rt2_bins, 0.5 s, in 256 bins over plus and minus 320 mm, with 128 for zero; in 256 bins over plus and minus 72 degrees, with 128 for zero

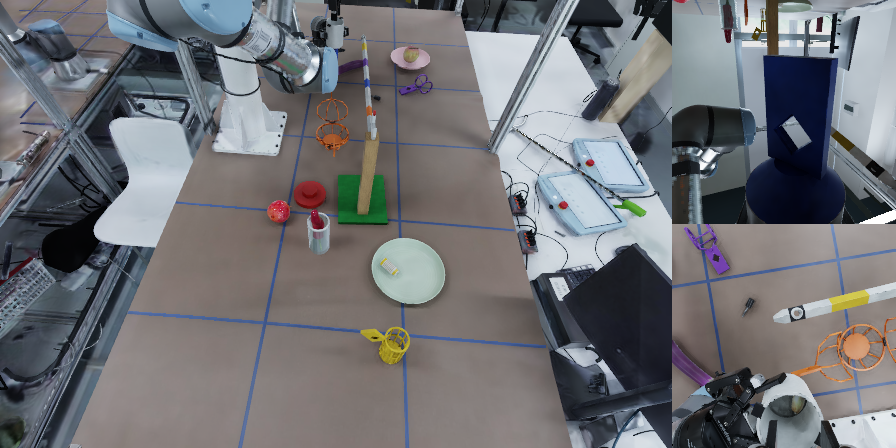R 325 188 400, 0 -1 -100, -18 -98 1, 39. L 323 191 326, 30 -89 34, 95 31 0, 65. Camera 406 -1129 996, -2 57 -82, 100 7 2

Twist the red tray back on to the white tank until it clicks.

0 128 73 120 128 128 138 1 128 128 128 128 128 128 183
